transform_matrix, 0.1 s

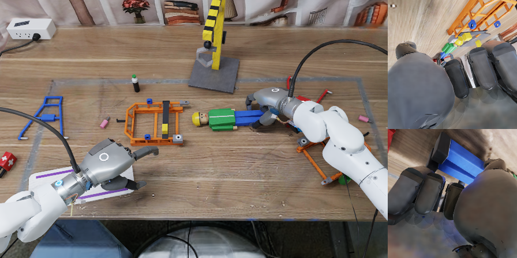R 594 -152 20, 0 24 -97, -100 -3 -1, 42, tips -37 -144 229, -33 -195 230, -10 -145 132, 11 -149 125, 27 -153 115. L 394 153 104, 26 -47 -84, 81 -36 45, 70, tips -38 126 238, -37 207 238, -4 146 139, 19 148 135, 33 153 123. Camera 38 34 879, 52 -1 -86, -2 -100 0
right matrix: 0.032 -0.999 -0.002 0.594 -0.970 -0.032 0.241 -0.152 -0.241 -0.006 -0.970 0.020; gripper: 0.042; thumb: -0.037 -0.144 0.229; index: -0.033 -0.195 0.230; middle: -0.010 -0.145 0.132; ring: 0.011 -0.149 0.125; little: 0.027 -0.153 0.115
left matrix: 0.522 0.813 0.260 0.394 0.803 -0.365 -0.472 0.153 -0.289 0.455 -0.843 0.104; gripper: 0.070; thumb: -0.038 0.126 0.238; index: -0.037 0.207 0.238; middle: -0.004 0.146 0.139; ring: 0.019 0.148 0.135; little: 0.033 0.153 0.123

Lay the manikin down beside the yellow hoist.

right matrix: 0.034 -0.999 -0.004 0.594 -0.970 -0.034 0.242 -0.150 -0.242 -0.004 -0.970 0.012; gripper: 0.000
left matrix: 0.332 0.914 0.233 0.393 0.853 -0.186 -0.488 0.187 -0.403 0.361 -0.841 0.089; gripper: 0.073
